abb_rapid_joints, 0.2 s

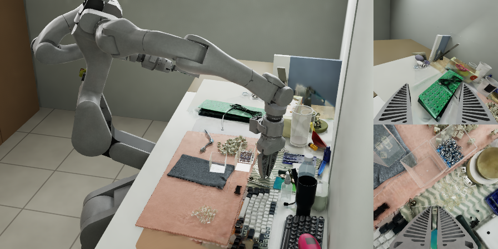R joints 33 -48 -138 -69 17 19 58, 392 -348 16, -4 6 -100, 86 51 0, 11. L joints 142 -17 -8 -167 -17 32 -11, 207 250 165, 92 -2 -39, 12 -94 32, 119. Base. Camera -75 -1878 1071, 10 87 -48, 99 -12 0
T_ROB_R: MoveAbsJ [32.7,-47.7,-137.9,-69.5,17.3,18.6,58.0], vmax, fine, tool0;
T_ROB_R: g_MoveTo 11.2;
T_ROB_L: MoveAbsJ [142.1,-17.4,-8.4,-167.2,-16.7,31.8,-11.2], vmax, fine, tool0;
T_ROB_L: g_MoveTo 119.2;
Set_base [0.0,0.0,0.0];

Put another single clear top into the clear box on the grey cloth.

T_ROB_R: MoveAbsJ [34.2,-48.5,-137.9,-69.7,17.8,18.9,59.7], vmax, fine, tool0;
T_ROB_R: g_MoveTo 8.5;
Set_base [-0.3,0.1,0.0];
